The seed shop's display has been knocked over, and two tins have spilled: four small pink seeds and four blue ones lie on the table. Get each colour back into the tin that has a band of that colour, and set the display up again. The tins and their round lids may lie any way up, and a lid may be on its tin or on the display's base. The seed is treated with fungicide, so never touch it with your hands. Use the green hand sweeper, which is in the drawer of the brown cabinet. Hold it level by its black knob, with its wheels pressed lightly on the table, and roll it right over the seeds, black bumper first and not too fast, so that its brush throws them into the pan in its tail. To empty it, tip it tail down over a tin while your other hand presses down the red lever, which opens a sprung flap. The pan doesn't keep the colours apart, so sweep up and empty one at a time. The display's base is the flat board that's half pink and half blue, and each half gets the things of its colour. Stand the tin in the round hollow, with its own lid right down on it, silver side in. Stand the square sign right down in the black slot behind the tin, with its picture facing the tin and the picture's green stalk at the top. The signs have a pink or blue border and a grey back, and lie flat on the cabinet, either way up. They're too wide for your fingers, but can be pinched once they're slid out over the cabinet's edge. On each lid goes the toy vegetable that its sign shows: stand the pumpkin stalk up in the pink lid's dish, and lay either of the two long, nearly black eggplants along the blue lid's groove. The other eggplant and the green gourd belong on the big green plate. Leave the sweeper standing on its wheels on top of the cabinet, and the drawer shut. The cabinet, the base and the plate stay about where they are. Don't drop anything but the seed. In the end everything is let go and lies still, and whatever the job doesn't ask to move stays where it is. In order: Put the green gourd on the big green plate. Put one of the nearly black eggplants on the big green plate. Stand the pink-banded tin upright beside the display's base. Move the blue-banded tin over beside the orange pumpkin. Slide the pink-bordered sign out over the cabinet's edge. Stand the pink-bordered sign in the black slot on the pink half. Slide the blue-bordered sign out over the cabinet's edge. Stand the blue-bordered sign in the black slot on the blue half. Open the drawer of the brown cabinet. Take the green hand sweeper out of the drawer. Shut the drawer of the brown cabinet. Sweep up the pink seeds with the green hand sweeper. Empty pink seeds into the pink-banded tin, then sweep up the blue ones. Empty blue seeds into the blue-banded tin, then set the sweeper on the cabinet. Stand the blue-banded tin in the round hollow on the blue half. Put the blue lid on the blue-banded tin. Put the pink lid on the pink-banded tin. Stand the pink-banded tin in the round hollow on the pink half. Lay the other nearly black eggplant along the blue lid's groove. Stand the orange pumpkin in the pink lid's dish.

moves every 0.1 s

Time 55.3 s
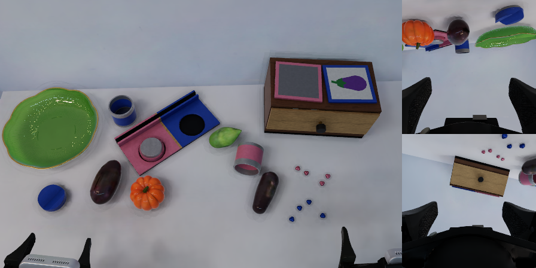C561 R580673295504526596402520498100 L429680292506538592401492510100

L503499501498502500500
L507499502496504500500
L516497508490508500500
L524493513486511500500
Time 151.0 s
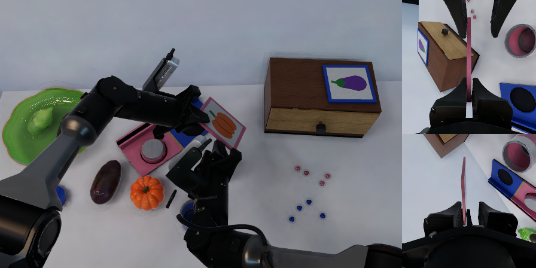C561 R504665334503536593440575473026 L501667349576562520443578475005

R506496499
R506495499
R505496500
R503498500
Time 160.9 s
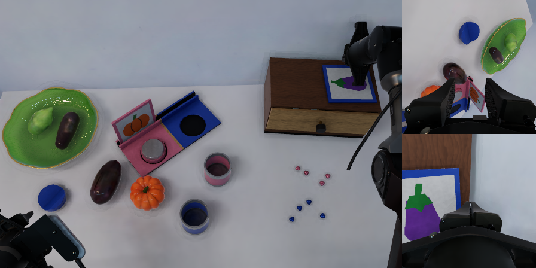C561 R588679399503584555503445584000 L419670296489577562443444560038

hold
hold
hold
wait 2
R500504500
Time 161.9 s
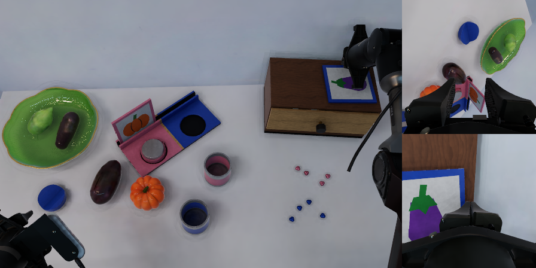C561 R588682398503584554504446584000 L419670296489577562443443560038

R499514501499500500500
R499513500
R499516499
R499515499
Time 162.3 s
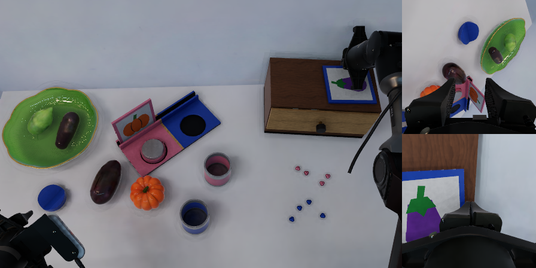C561 R588682398503584555504445584000 L419670296489577562444443560038

R499515500
R499515499
R499515499497500500500
R499515496497500500500
R498514492497500500500
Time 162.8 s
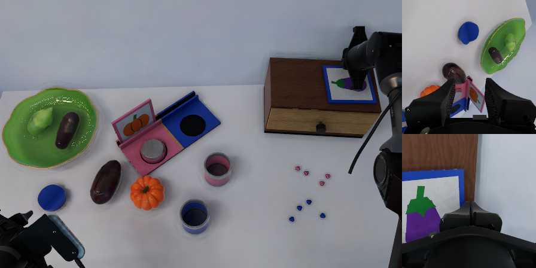C561 R588682398503583556504444583000 L419670296489577562444443560038

R498514488497500501500
R497514483496499501500
R497515480495499501500
R498515479495499500500
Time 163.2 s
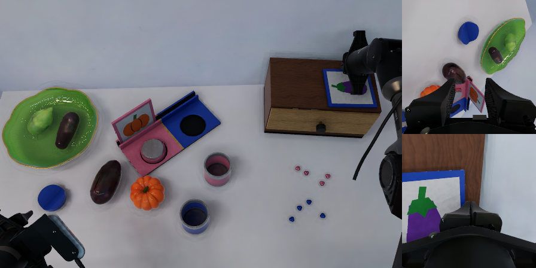C561 R587682394503582557504443582000 L419670296489577562444443560038

R498515480495500500500
R499514480495500500500
R499515479495500500500
R499515478495500500500
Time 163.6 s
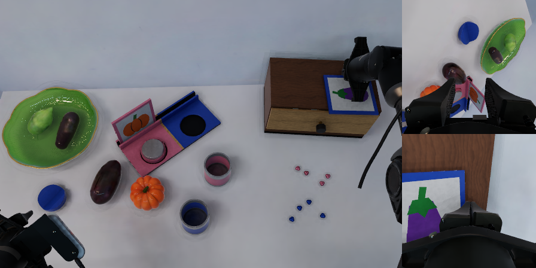C561 R587682390503582557504443582000 L419670296489577562444443560038

R498515478495499500500
R498515478495499501500
R499515480495499501500
R499515481495500500500
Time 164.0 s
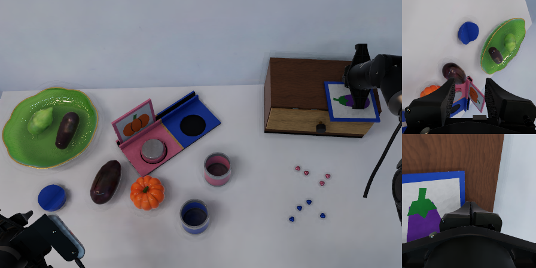C561 R586682385503582557504443582000 L419670296489577562444443560038

R499515485494500500500
R499515489494500500500
R500514491494500500500
R501514491495500500500
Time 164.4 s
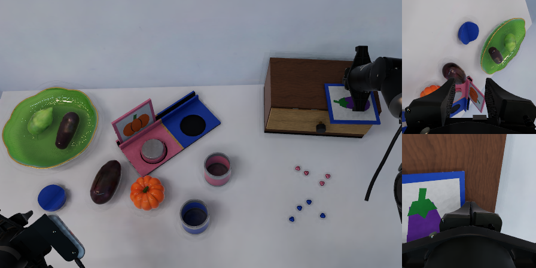C561 R586682384503582557504443582000 L419670296489577562444443560038

R501514491495500500500
R501514492494500500500
R500513493495500500500
R500512494495500500500
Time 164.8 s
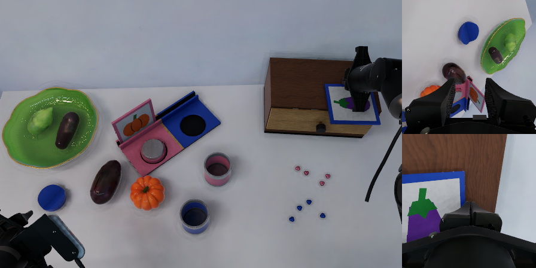C561 R586682384503582557504443582000 L419670296489577562444443560038

R500512494495500501500
R500511494496500501500
R500511495496500501500
R500511495496500501500
R500510495496500501500
R500510495496500501500
R500509495496500501500
R500509495496500501500
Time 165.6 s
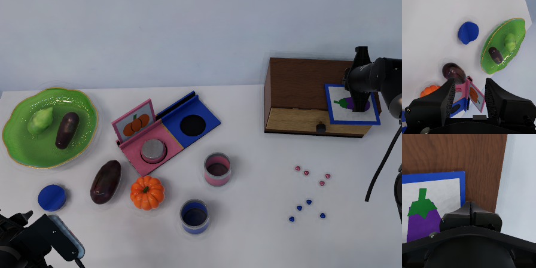C561 R586682383503582557503443582000 L419670296489577562444443560038

R500510495496500501500
R500509496497500500500
R500509496497500500500
R500509496497500501500
R500509496497500501500
R500509496497500500500
R500509496497500500500
R500508500497500501500
R500507504497500501500
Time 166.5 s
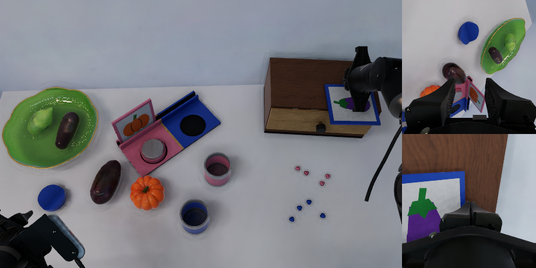C561 R586682383503583556503444583000 L419670296489577562444443560038

R500506508
R500504513
R501500515
R501498518
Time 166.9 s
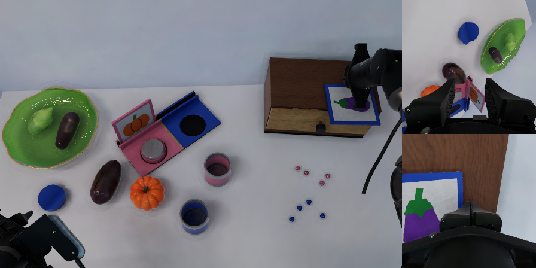C561 R586682384502586551504449586000 L419670296489577562444443560038

R501493518503500499500
R501487517504500499500
R502476515505500499500
R502464514506500499500
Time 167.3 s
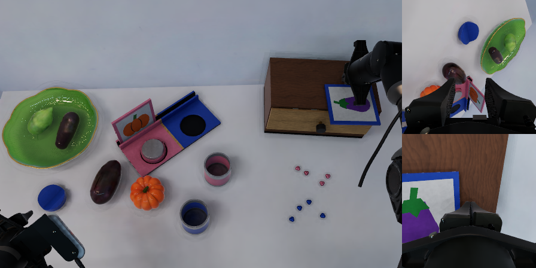C561 R586682385502588547503453588000 L419670296489577562444443560038

R502460514508500499500
R501457513510501499500
R502458516512501498500
R503459519514501498500
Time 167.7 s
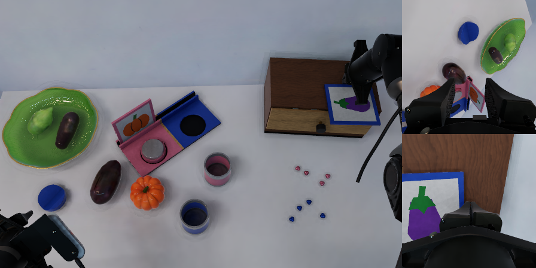C561 R586681383501591541504459591000 L419670296489577562444443560038

R502460520515500498500
R502462520515500498500
R502462520515500498500
R502461520515500498500
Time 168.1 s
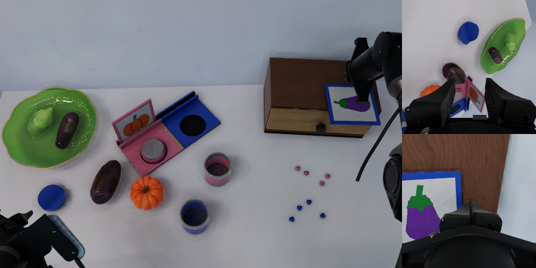C561 R586679384501591543504457590000 L419670296489577562444443560038

R505464513515498495500
R508469504513497491500
R516473487511492482514
R523477473510488474507
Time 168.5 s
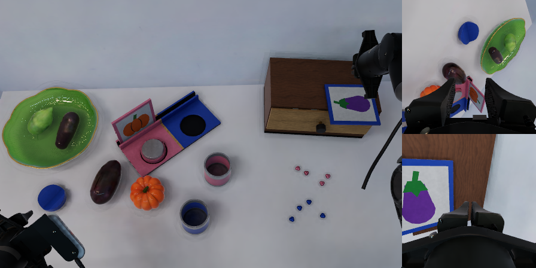C561 R590672382509585552495449586006 L419670296489577562444443560038

R530476460512482467509
R533474454514479463505
R532478449517477463514
R532484445519477466511
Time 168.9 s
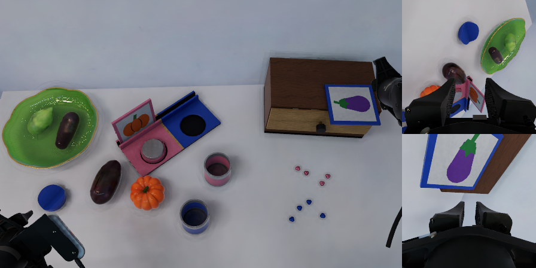C561 R601667365525571566456448573019 L419670296489577562444443560038

R522496445522481477515
R512505446523484486510
R498514457524489502514
R489519466524491513510
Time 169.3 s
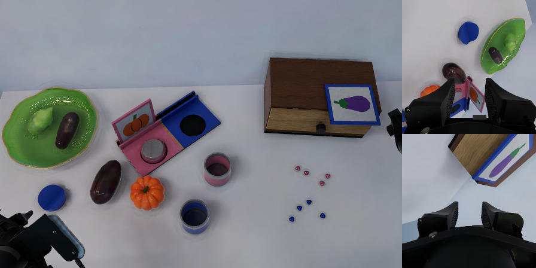C561 R606673346521553582441440554037 L419670296489577562444443560038

R479519481523494525508
R474518492522495531500
R474514504521496536500
R476513509520496538500
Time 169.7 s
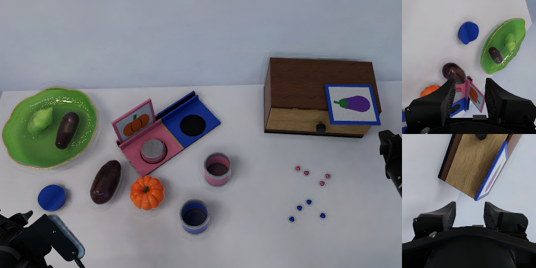C561 R599682343501539592466414537042 L419670296489577562444443560038

R482506511517497534500
R486501510515497529500
R492497507512498521500
R495496505509499515500
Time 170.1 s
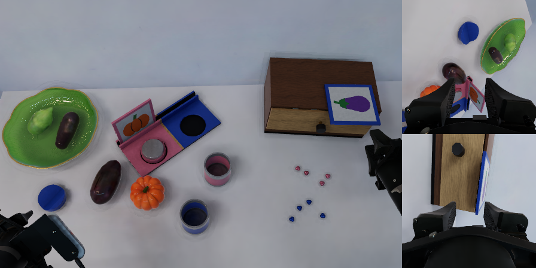C561 R593686347489526596494404526042 L419670296489577562444443560038

R498495503506500508500
R500495501504500504500
R501495500503500502500
R501495500503500501500
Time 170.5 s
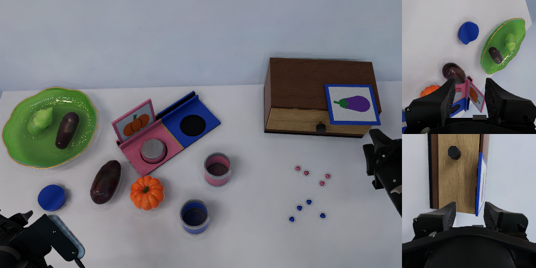C561 R593686347488524596498403524042 L419670296489577562444443560038

R501495500503500501500
R500496500
R500498500
hold
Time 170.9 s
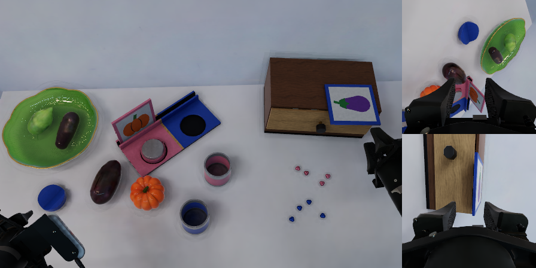C561 R593684347487522597499402522042 L419670296489577562444443560038

hold
hold
R499501505
R498501510
R497500516
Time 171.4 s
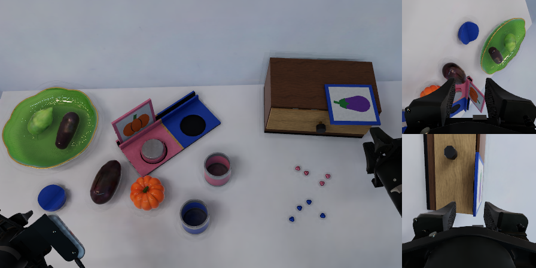C561 R593685348487521597499402521042 L419670296489577562444443560038

R498499520
R499500521
R499501521
R498501521
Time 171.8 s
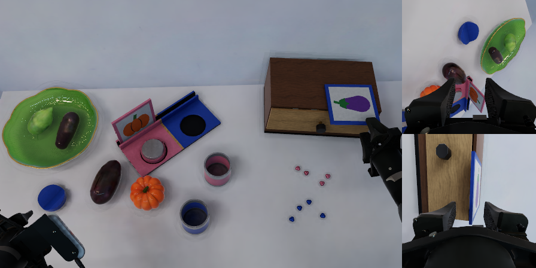C561 R592684355487521597499402521042 L419670296489577562444443560038

R498501521
R498500519
R499500517
R500501511
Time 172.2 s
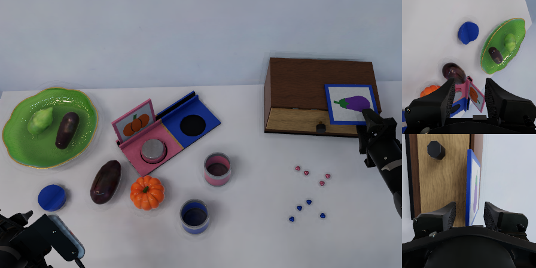C561 R591684360487521597499402521042 L419670296489577562444443560038

R500501506
R500498504499501500488
R499495503500501500488
R499492503500500500480
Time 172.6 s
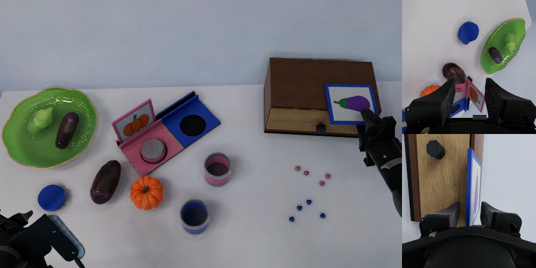C561 R591685360487521597499402521028 L419670296489577562444443560038

R500489503500500499486
R500487502500500499489
R499486502500500499495
R498489502500500499483
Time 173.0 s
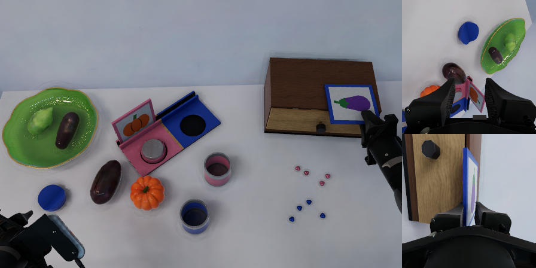C561 R591682360488522597500402522011 L419670296489577562444443560038

R498491503500500499485
R499493503501500499493
R499503501498500499495
R499504500497500498500
